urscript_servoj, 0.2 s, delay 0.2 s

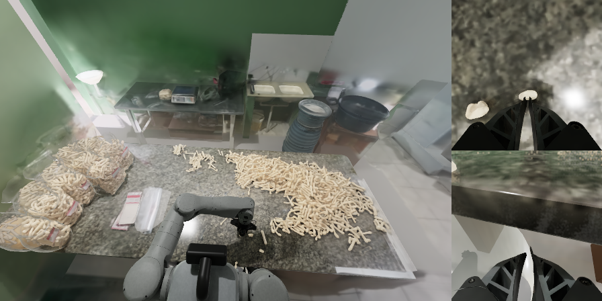R joints 17 47 -105 -121 13 -16 -24, 134 -181 -77, 79 21 -57, 25 -97 0, 10. L joints 5 -99 18 -73 -5 -20 -74, 292 -151 13, -17 2 -98, 18 98 -1, 7. Camera -51 -59 1112, 68 3 -73, 6 -100 1
servoj([0.2913, 0.8196, -1.8317, -2.1049, 0.2218, -0.2766, -0.4115]) # right
rq_move(223) # right
servoj([0.0824, -1.7241, 0.3124, -1.2711, -0.0875, -0.3513, -1.2844]) # left
rq_move(232) # left

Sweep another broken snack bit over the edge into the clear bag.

servoj([0.2923, 0.8197, -1.8331, -2.1049, 0.2214, -0.2754, -0.4111]) # right
rq_move(255) # right
servoj([0.0625, -1.7118, 0.3498, -1.4017, -0.2007, -0.2837, -1.2762]) # left
rq_move(234) # left
